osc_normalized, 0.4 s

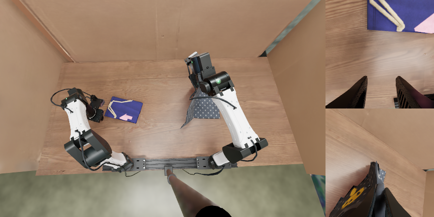R 422 -147 342, 70 -15 -69, 32 -81 50, 12. L 259 416 135, -1 0 -100, -21 -98 1, 39. Camera 29 39 930, 33 0 -94, -2 -100 -1

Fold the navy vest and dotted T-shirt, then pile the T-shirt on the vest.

[0.013, 0.045, -0.058, 0.017, 0.020, 0.002, 1.00, 0.000, 0.000, 0.000, 0.000, 0.000, 0.000, 0.14]
